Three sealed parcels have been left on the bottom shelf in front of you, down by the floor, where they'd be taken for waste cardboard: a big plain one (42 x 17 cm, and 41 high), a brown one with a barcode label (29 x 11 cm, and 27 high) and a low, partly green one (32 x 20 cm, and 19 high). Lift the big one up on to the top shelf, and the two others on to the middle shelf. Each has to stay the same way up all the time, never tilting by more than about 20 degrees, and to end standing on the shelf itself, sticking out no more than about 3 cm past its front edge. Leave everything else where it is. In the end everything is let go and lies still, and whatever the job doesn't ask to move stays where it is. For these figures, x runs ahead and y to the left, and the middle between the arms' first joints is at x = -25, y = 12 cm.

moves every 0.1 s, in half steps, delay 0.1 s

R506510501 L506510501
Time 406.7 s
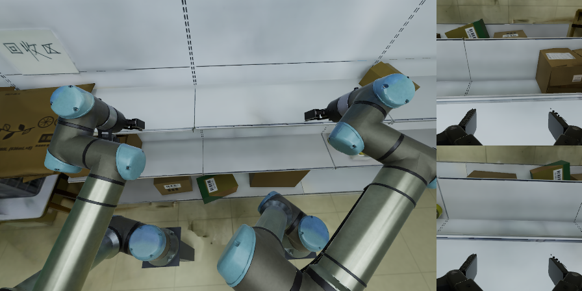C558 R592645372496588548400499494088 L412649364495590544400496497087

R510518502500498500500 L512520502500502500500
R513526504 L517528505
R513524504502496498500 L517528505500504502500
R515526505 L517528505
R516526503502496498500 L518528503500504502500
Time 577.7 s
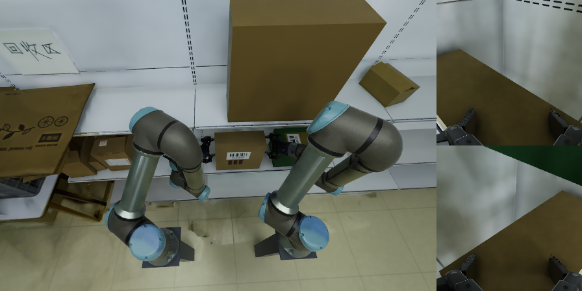C558 R561744406432552552504573431088 L492743403556554563496426567088

R495506503 L502504502
R495508503 L502504502
R495508503 L501506504
R495506503 L501504504
R496506501 L502506502
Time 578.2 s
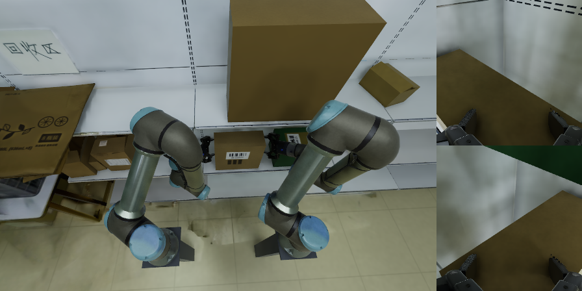C558 R561745407432552552504573431088 L492745404556554563496426567088

R495506503 L502504502
R496506501 L502504502
R496506501
R496506501 L502502500
R496504501 L502502500
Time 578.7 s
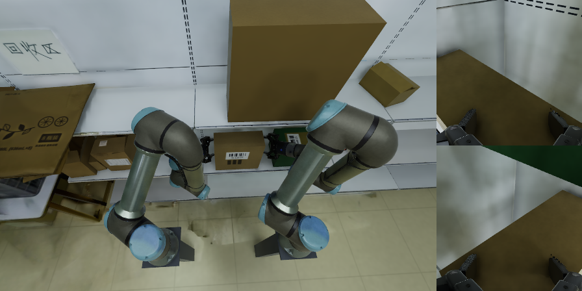C558 R560747408432552552504573431088 L491746404556554563496426567088

R496504501 L502502502
R496504501 L502502502
R496506501 L502502502
R496504501 L504502501
R498502502
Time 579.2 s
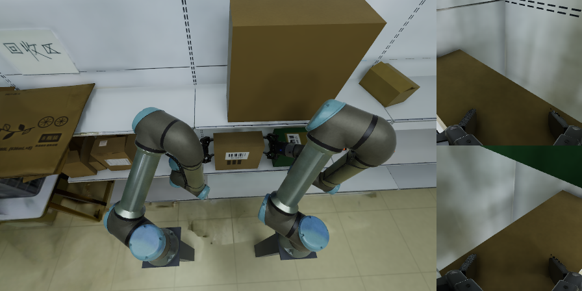C558 R560748408432552552504573431088 L491748405556554563496426567088

R498502502 L504500501
R498504500 L504500501
R496506499 L504502501
R496504499
hold
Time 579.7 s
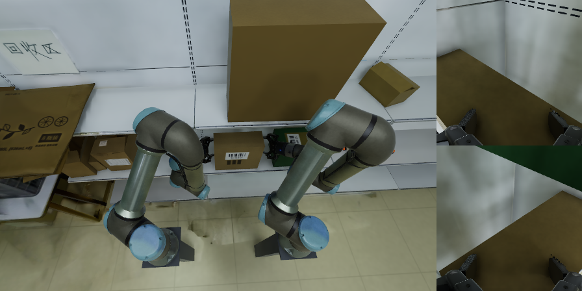C558 R560748408433552552504573432088 L491748405556554563496426567088

hold
R496500497
R496500497
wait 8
R508500499 L492498499
R518500499 L482498497
R523492494 L477492490
R522482487 L481486483
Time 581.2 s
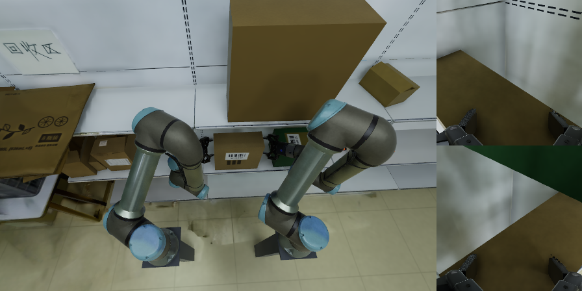C558 R563748407432552551504572431088 L488748404557554562496426567088

R519478481 L484480477
R520480479 L484478477
R519480481 L483478479
R519480481 L485476479
R512486488 L490484486
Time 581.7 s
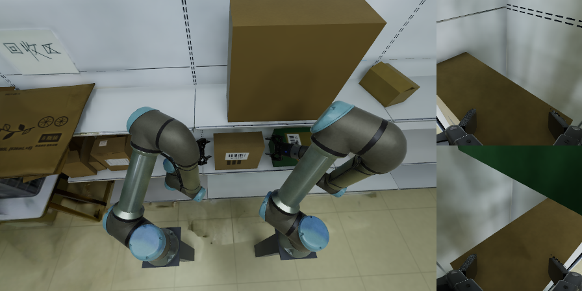C558 R567744403432552551504572431088 L485744400557554562496426567088

R509486485 L494482485
R507482481 L495482481
R510476475 L494476475
R510478475 L496476475
R510478475 L496474475
